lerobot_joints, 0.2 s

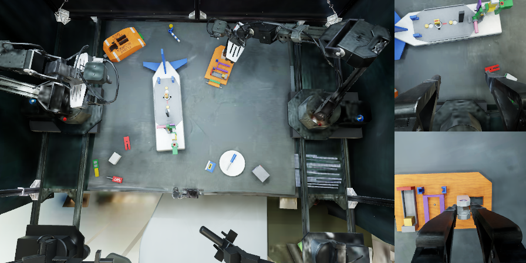R joints -40 12 27 16 29 -33, 252 -121 50, 13 36 -92, 95 -32 0, 18. L joints -5 -49 40 2 70 -5, -3 267 256, -1 -48 -88, -100 0 1, 60. Camera -248 -16 963, 18 0 -98, 3 -100 0
{"right_j1.pos": -40.4, "right_j2.pos": 12.4, "right_j3.pos": 27.0, "right_j4.pos": 16.1, "right_j5.pos": 29.3, "right_j6.pos": -32.9, "right_grip.pos": 27, "left_j1.pos": -4.9, "left_j2.pos": -49.0, "left_j3.pos": 39.8, "left_j4.pos": 2.4, "left_j5.pos": 70.4, "left_j6.pos": -5.2, "left_grip.pos": 93}

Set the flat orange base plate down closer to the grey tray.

{"right_j1.pos": -39.3, "right_j2.pos": 10.3, "right_j3.pos": 26.3, "right_j4.pos": 14.7, "right_j5.pos": 32.1, "right_j6.pos": -31.1, "right_grip.pos": 0, "left_j1.pos": -4.9, "left_j2.pos": -49.0, "left_j3.pos": 39.8, "left_j4.pos": 2.4, "left_j5.pos": 70.4, "left_j6.pos": -5.2, "left_grip.pos": 94}
